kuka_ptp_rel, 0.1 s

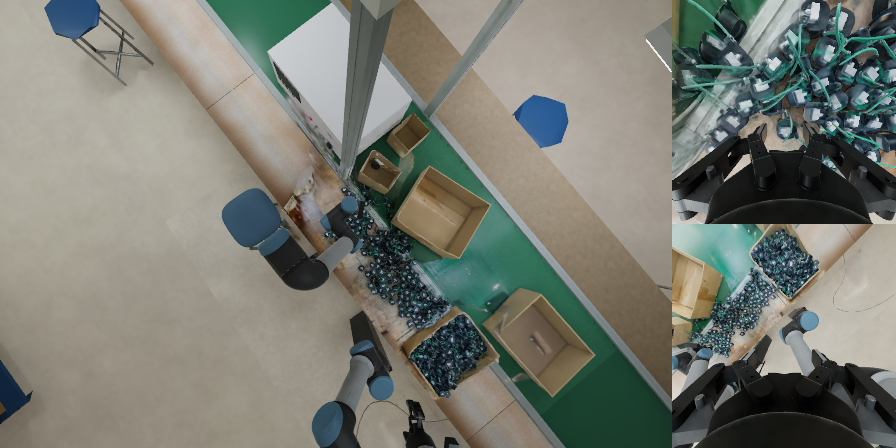R joints -186 -114 48 -23 -90 35, 93 -183 680, 0 0 -100, -66 -75 0, 85. L joints -175 -82 139 -147 -90 50, 362 472 28, 0 0 -100, -72 -70 0, 56. Camera 222 382 1510, 3 4 -100, 82 -57 0

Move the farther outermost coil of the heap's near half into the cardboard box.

L: PTP_REL {A1 0.06, A2 0.07, A3 -0.07, A4 0.00, A5 0.00, A6 0.06}
L: GRIP(56.3)
